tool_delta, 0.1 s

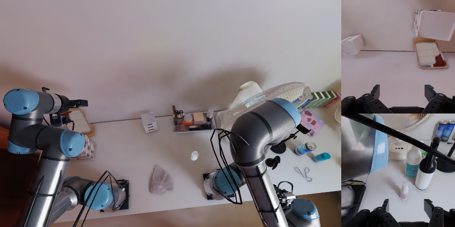R 492 983 91, -7 72 69, 100 0 10, 71. L -455 662 416, -5 87 49, -99 1 -12, 88. Camera 1099, -2 87 49, 100 2 0

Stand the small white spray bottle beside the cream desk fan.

R500501516500500500501
